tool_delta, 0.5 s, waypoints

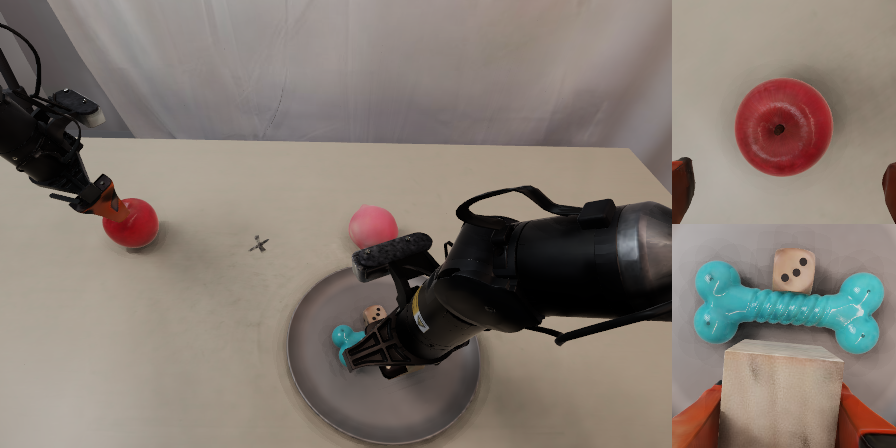R 85 419 215, -10 96 25, 92 -1 39, 49. L -342 380 428, 21 94 27, 79 0 -61, 99. Camera 499, 1 71 70, 100 -2 0

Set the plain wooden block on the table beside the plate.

R570555479499500507456 L500500500500500500501
